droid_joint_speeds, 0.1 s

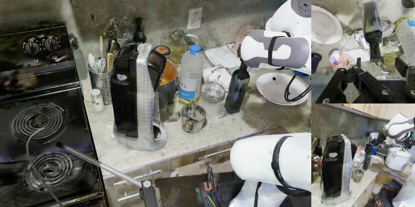R joints -2 -42 -14 -163 -7 155 -7, 433 -95 299, 55 -3 -83, 6 100 0, 72. Camera -357 369 888, 71 -10 -70, -14 -99 1

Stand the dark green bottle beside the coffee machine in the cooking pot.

[0.04, 0.25, -0.02, 0.01, 0.02, 0.24, 0.01, 0.18]
